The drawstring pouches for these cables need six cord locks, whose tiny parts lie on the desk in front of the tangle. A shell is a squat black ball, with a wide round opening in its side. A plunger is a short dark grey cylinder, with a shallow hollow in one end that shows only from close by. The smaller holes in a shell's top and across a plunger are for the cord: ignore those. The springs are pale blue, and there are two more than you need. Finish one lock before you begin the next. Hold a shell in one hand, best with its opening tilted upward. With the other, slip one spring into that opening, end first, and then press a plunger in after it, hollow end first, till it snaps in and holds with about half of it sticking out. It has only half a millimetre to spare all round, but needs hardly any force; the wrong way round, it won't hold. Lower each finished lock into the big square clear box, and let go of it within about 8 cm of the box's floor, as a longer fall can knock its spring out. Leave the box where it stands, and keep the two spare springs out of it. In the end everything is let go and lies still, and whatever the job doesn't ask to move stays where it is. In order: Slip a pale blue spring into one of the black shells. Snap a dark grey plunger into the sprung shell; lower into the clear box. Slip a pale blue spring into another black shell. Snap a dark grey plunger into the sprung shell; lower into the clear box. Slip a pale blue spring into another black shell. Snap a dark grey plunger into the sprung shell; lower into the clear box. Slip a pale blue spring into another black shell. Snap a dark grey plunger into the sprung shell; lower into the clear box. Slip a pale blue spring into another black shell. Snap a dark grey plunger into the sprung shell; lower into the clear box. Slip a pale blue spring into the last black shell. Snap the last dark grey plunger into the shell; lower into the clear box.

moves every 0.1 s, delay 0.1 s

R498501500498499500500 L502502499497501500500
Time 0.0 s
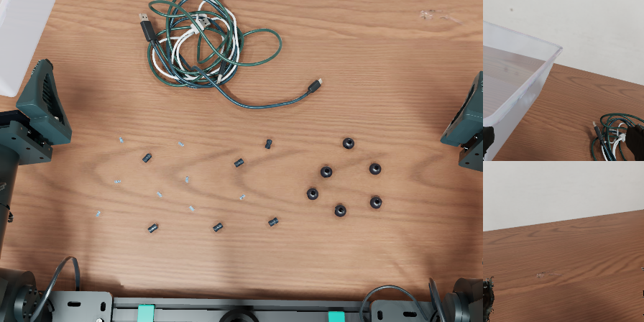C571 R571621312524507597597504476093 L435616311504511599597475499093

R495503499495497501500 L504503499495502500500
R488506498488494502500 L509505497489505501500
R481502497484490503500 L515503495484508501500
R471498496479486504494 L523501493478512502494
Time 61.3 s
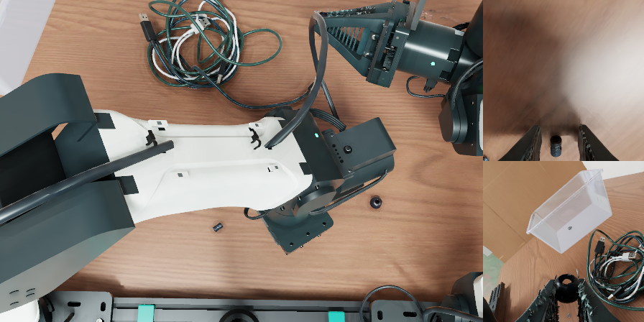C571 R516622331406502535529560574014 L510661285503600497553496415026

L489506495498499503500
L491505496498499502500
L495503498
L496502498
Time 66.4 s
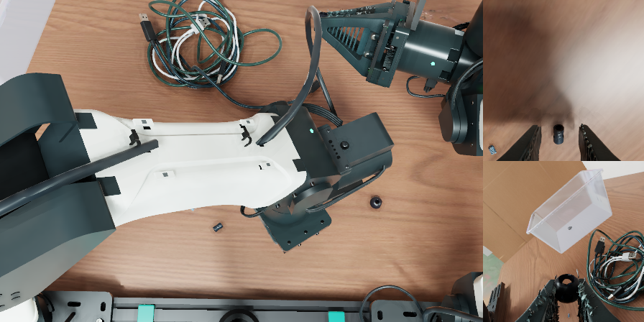C571 R516622331406502535529560574014 L510659285504600497553495415027

L489513495498499504500
L489513495498499504500
L489513495498499504500
L489513495498499504500
L491511496499499504500
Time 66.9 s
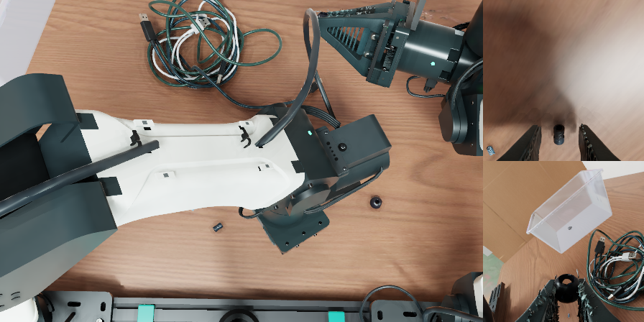C571 R516622331406502535529560574014 L509660284503600496553495415027

L494508498499499503500
L496507499
L497505499
L498503500
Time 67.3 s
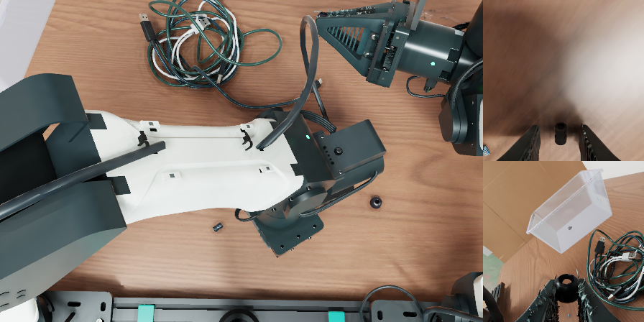C571 R516622331406502535529560574014 L507662284501600495553496415027

hold
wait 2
L501500500500500500494
L502500501500501499494
L502500501500501499489
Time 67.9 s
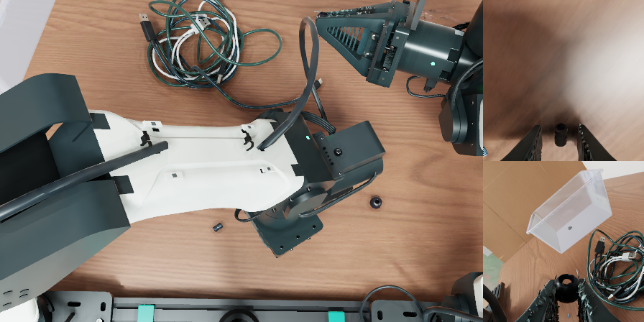C571 R516622331406502535529560574014 L507662284500600495553496416023

L502500501500501499489
L501500500500501500491
L500500500500501500494
L500500500500501500495
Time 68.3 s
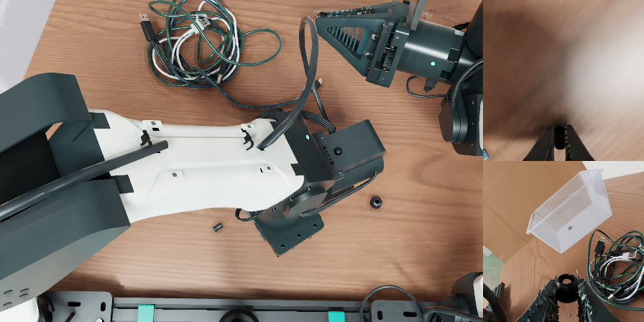C571 R516622331406502535529560574014 L507662284501600496554496416007

L500500500500501500495
L501498500500501500495
L502496501500501500495
L502496501500496500504
L503496501500491500500
L503496501500477500500
L504496501500464500500
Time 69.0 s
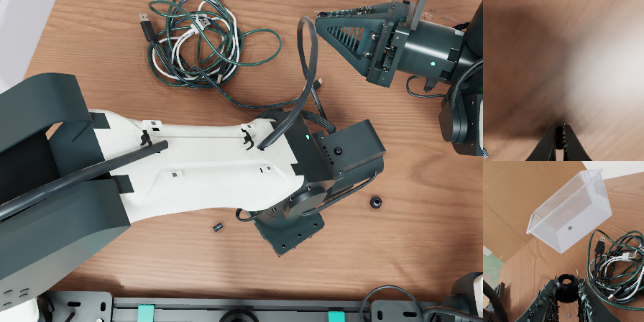C571 R516622331406502535529560574014 L507662284501600496557496418006

L504496501500452500500
L504496501500444500500
L504496501500440500500
L504496502500438500500
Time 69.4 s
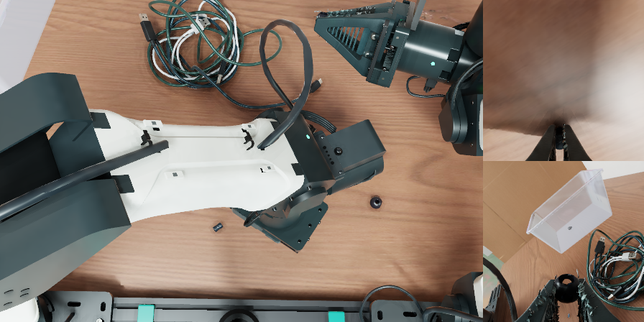C571 R516622331406502535529560574014 L507662284503600496587496450006

L505496502500442500500
L505496502501446500500
L504496502501459500500
L504496502501469500500
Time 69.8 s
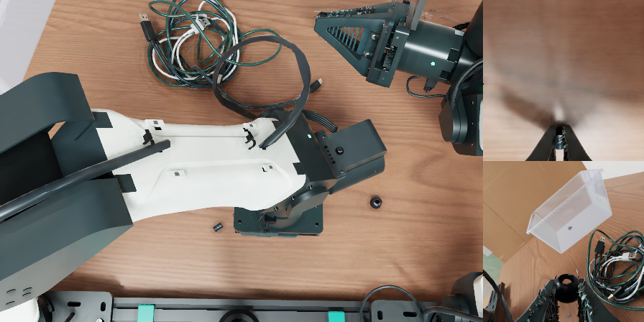C571 R516622331406502535529560574014 L507662285504600498600496502006

L504496502501481500500
L504497502501489500500
L504496502501494500525
L504496503501497500525
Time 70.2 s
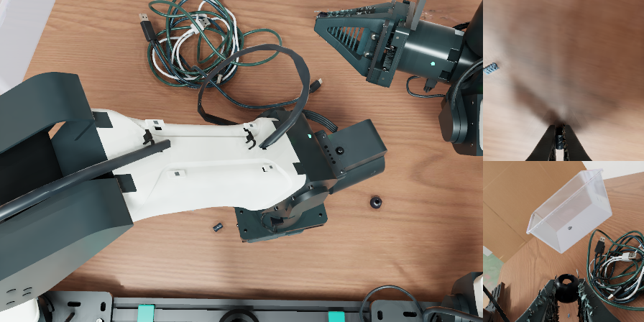C571 R516622331406502535529560574014 L507662285504600498597497522011

L504496503501499500514
L505497503
L504497503
L503497502
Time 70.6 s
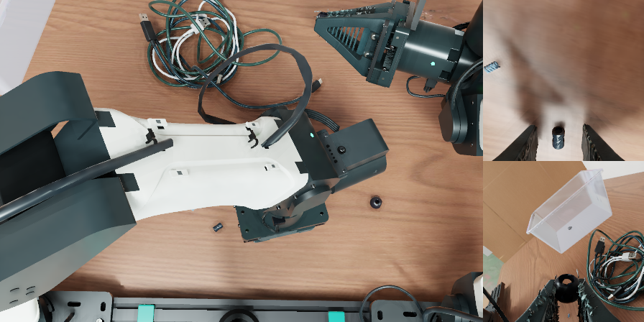C571 R516622331406502535529560574014 L507662285503600498597497524030

L502497502
L501498501
L504495503
L507493504
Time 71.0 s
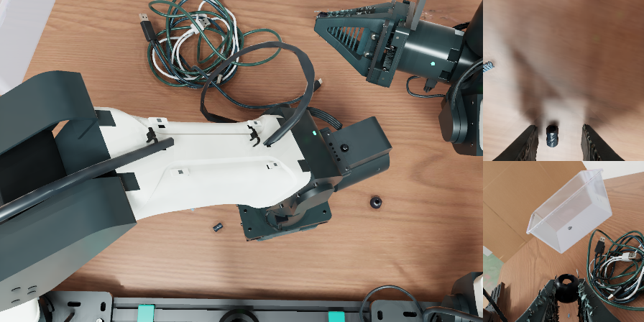C571 R516622331406502535529560574014 L508662285504600499597497524030

L507489504
L504488502
L501492500501503500500
L502494501501506499500
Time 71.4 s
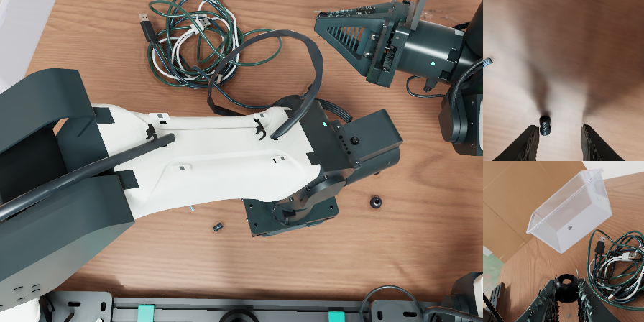C571 R516622331406502535529560574014 L510659286503600498597498524030

L502495500501516499500
L501496500501524498500
L501496499501536498500
L501497499501545498500
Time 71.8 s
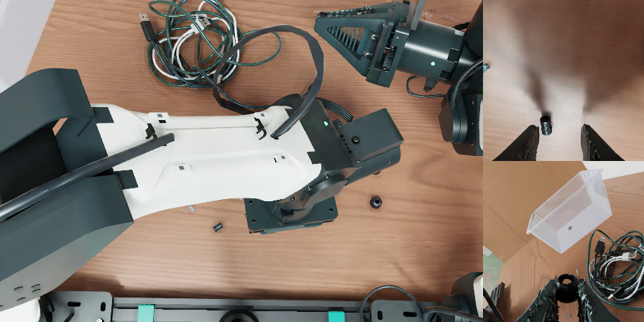C571 R516622331406502535529560574014 L510659286502600498599498512030

L500497498500552499500
L499497497500555499500
L499497497501557498500
L499497497501558498500
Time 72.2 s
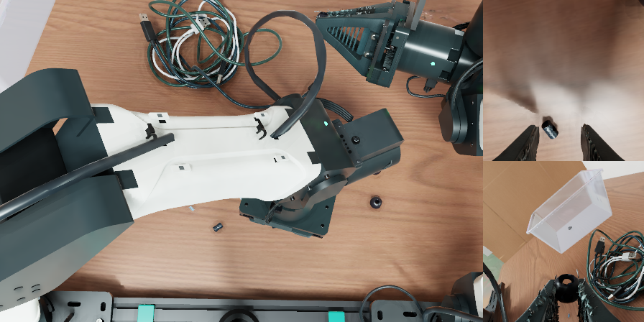C571 R516622331406502535529560574014 L510659286502600496594497467030

L497498496500559499500
L496498496500559499500
L496498496500559499500
L496498495500559499500
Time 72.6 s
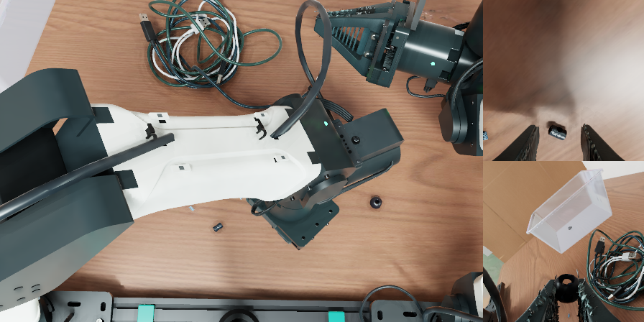C571 R516622331406502535529560574014 L510659285500600495564496424030

L495499494500560499500
L495499494500560499500
L496498495500560498500
L497497495500560498500
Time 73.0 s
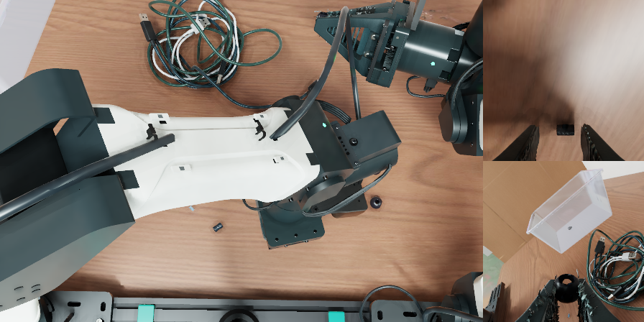C571 R516622331406502535529561574014 L509659284496600494516495401030

L498497495500560497500
L498497494500559497500
L498496494500559497500
L498495494500559497500
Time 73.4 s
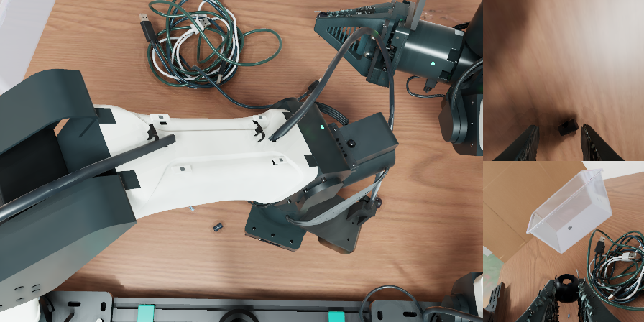C571 R516622331406502535529561574014 L508660284494600495462493408030

L499495494500555497500
L500495494500552497500
L500495493500546497500
L500495493500542497500
